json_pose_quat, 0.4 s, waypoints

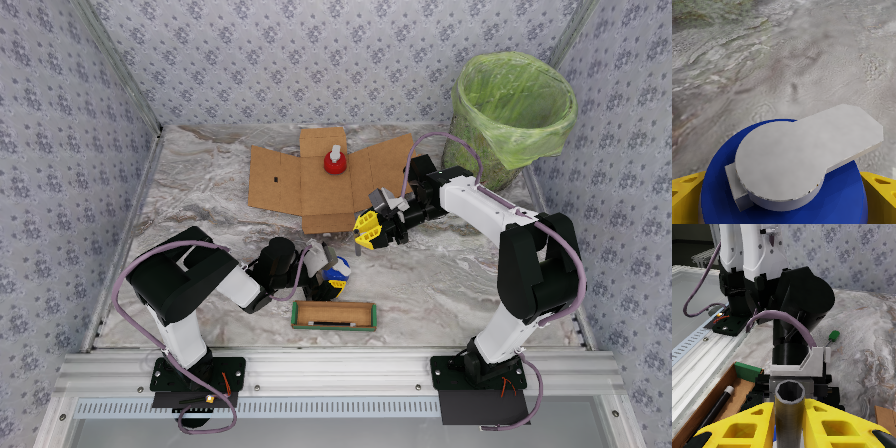R 247 -49 190, -30 93 -23, 95 30 -2, 13. L 234 3 23, 27 -86 -43, -94 -33 8, 70. Camera -112 -1 853, 50 0 -87, 0 -100 -1
{"right": {"position": [0.247, -0.049, 0.190], "rotation": [0.507, -0.469, -0.627, -0.361], "gripper": 0.013}, "left": {"position": [0.234, 0.003, 0.023], "rotation": [0.333, 0.704, -0.471, 0.415], "gripper": 0.070}}

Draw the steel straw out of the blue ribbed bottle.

{"right": {"position": [0.246, -0.049, 0.193], "rotation": [0.506, -0.469, -0.628, -0.359], "gripper": 0.000}, "left": {"position": [0.241, 0.001, 0.036], "rotation": [0.321, 0.684, -0.478, 0.448], "gripper": 0.060}}
